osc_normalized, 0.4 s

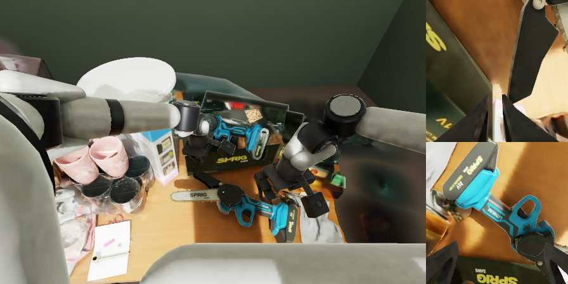R 350 -102 177, 1 8 -100, -40 91 7, 84. L 499 105 120, 0 0 -100, -95 32 0, 14. Base. Camera 63 61 655, 70 0 -72, 0 -100 0

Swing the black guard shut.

[0.011, 0.014, 0.035, 0.020, -0.005, 0.002, -0.88, -0.077, 0.043, -0.132, -0.002, 0.012, 0.097, 0.69, 0.000, 0.000, -0.001]
